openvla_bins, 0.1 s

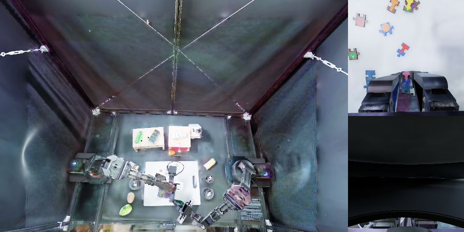R -1 533 1112, -78 -35 52, -57 73 -37, 0. L -26 449 1148, -2 30 95, 99 11 -1, 11. Camera 1252, 4 -44 -90

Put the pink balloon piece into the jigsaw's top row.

128 128 128 128 128 128 0 128 128 128 128 128 128 32
